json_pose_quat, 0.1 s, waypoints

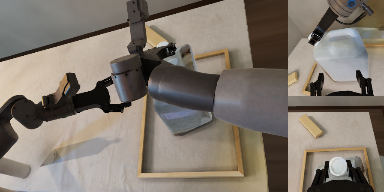R 549 68 232, 77 13 -62, 17 -99 0, 37. L 415 165 224, 50 -75 -44, -87 -45 -22, 71. Camera 142 -207 717, 41 48 -78, 22 -88 -43
{"right": {"position": [0.549, 0.068, 0.232], "rotation": [0.035, -0.898, -0.078, -0.432], "gripper": 0.037}, "left": {"position": [0.415, 0.165, 0.224], "rotation": [0.190, 0.692, -0.491, 0.494], "gripper": 0.071}}

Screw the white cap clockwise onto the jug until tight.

{"right": {"position": [0.547, 0.072, 0.228], "rotation": [0.016, -0.905, -0.028, -0.425], "gripper": 0.000}, "left": {"gripper": 0.072}}
